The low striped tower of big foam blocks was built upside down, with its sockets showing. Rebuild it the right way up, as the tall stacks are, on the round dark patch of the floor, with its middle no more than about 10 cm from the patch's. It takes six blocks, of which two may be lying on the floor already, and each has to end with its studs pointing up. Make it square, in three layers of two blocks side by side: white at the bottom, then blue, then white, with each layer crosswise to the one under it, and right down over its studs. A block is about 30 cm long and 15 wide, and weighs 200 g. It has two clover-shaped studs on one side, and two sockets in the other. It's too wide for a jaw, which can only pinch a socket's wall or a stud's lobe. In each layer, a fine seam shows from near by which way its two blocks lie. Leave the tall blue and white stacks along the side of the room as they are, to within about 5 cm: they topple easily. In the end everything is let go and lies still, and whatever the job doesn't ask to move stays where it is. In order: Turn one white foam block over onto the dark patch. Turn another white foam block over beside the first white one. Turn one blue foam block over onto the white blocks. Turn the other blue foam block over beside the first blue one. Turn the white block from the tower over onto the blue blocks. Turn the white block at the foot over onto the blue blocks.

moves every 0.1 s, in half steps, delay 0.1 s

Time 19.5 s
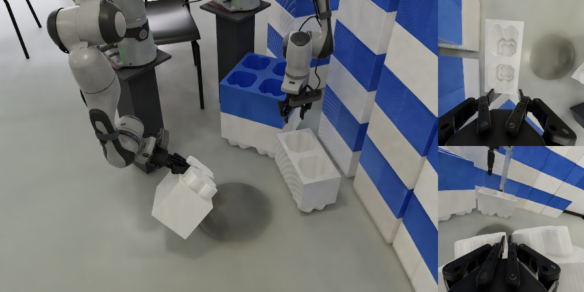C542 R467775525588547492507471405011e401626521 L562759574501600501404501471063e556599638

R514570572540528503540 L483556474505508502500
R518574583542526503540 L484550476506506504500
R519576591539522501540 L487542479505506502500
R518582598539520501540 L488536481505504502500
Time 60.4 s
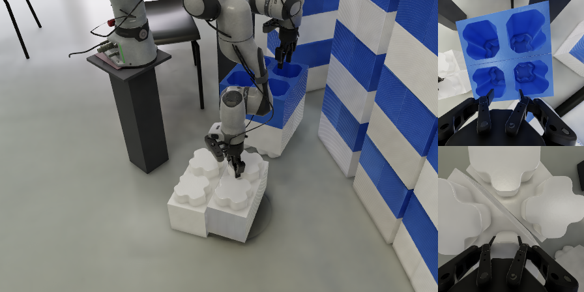C542 R502790535501600502460499592055e487621563 L559733636496600497560505580064e552566650

R491514488 L492526501509476501500
R490514491 L490526502509476501500
R490512491 L489524500509476501500
R492508490 L490520496507480501500
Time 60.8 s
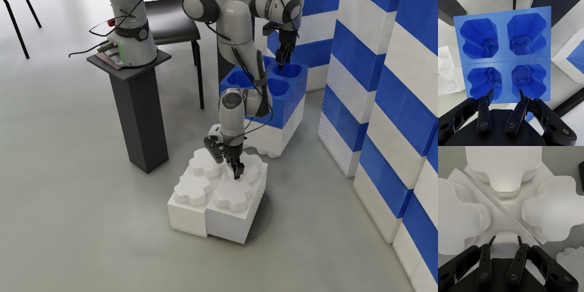C542 R501792535501600502460499592055e486623563 L559735638496600501554502584064e553569649

R496504489 L491516493504484500500
R497502488 L492512490503488501500
R497500488 L492510490501490502500
R496500491 L492508490501490502500
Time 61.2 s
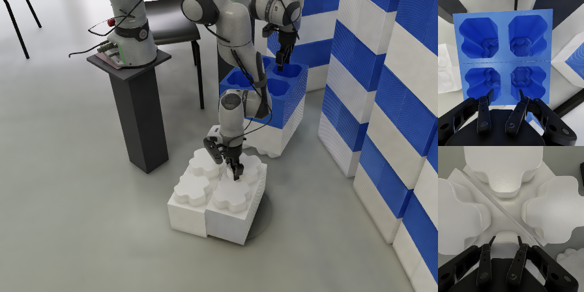C542 R501792535501600501459499591055e486624562 L559736639496600502552500586064e554571648

R496500495 L491508488501490502500
R497500497 L494508490502492499500
L495508493502494499500
L497506497
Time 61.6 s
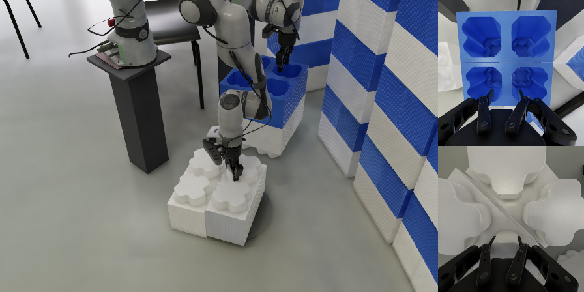C542 R500792534501600500459500591055e485624561 L558737638496600502549500587064e555572648

hold
hold
hold
hold
